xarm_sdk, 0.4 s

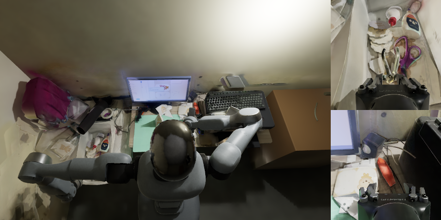R 492 -238 140, 62 -32 -72, -28 -94 18, 67. L 122 578 36, 59 -5 -81, -9 -100 0, 33. Camera -149 26 1406, 47 -2 -88, -4 -100 0
right.set_servo_cartesian([491.5, -237.7, 139.6, 165.7, -42.2, -6.9])
right.set_gripper_position(560)
left.set_servo_cartesian([121.7, 578.1, 35.8, -179.9, -36.1, -5.4])
left.set_gripper_position(276)

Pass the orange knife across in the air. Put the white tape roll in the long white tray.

right.set_servo_cartesian([490.9, -237.6, 138.9, 165.6, -42.2, -6.8])
right.set_gripper_position(566)
left.set_servo_cartesian([121.3, 578.4, 53.6, -179.9, -35.6, -5.4])
left.set_gripper_position(404)
